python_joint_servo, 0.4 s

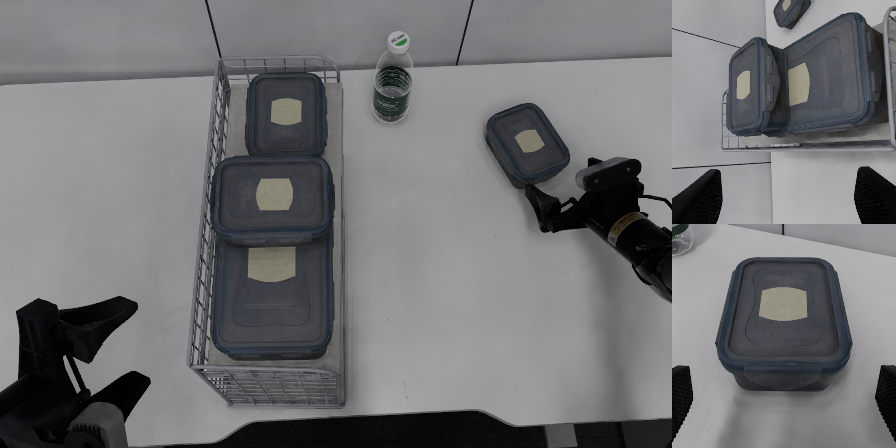R joints -15 119 -50 -51 -41 21, 468 -317 70, 81 32 -48, 37 -93 1, 99. L joints -24 35 -62 -12 65 83, 155 203 389, 67 -49 -55, -63 2 -78, 71. Camera 20 30 937, 41 -1 -91, -3 -100 0
right.servo_j([-0.257, 2.076, -0.872, -0.894, -0.720, 0.372])
right.gripper.move(0.099)
left.servo_j([-0.424, 0.604, -1.087, -0.208, 1.132, 1.457])
left.gripper.move(0.071)

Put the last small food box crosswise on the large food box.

right.servo_j([-0.173, 2.210, -1.046, -0.823, -0.650, 0.387])
left.gripper.move(0.070)
